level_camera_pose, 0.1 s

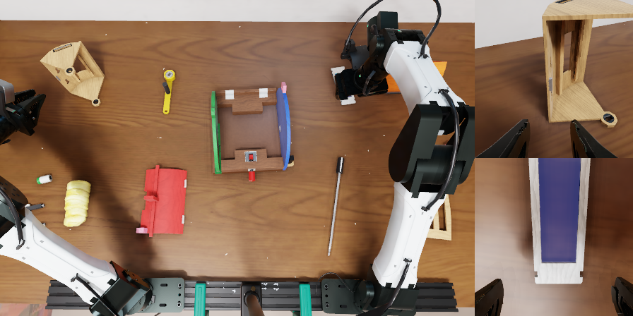R 303 747 436, -3 99 16, 99 0 16, 72. L -493 690 394, 40 30 87, 91 -2 -42, 28. Camera 786, 0 95 32, 100 0 0
R576687359497599516599500516072 L377672348540530587591498458028

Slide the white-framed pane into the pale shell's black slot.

R576687359497599515599500516072 L378678352544527586589497455027
